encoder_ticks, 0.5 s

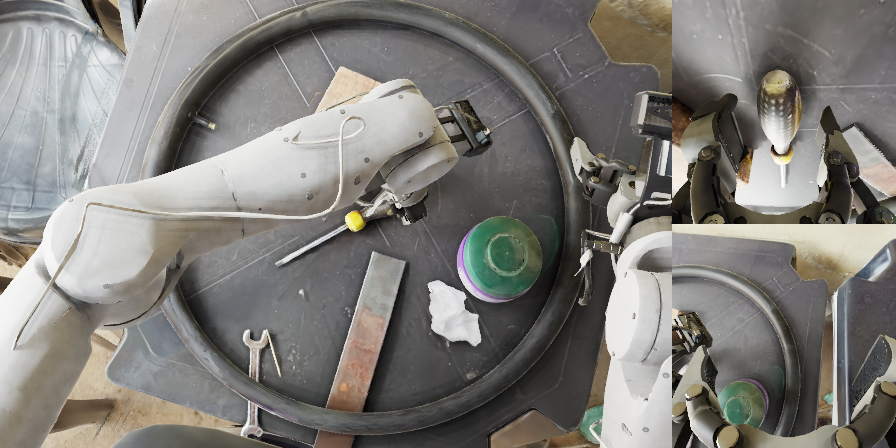R joints -52 -66 81 -112 -65 10 81, 560 -242 251, 80 13 -59, 16 -99 0, 121. L joints 6 -95 4 -41 5 3 -72, 496 -21 27, 2 -5 -100, -69 -73 2, 62. Camera 221 -25 1073, 20 6 -98, 31 -95 0
1457,1294,2972,777,1311,2157,2968,121,2116,968,2095,1577,2107,2080,1224,62

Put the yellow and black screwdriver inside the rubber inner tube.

1457,1294,2972,777,1311,2157,2968,121,2108,955,2144,1598,2063,2069,1250,62
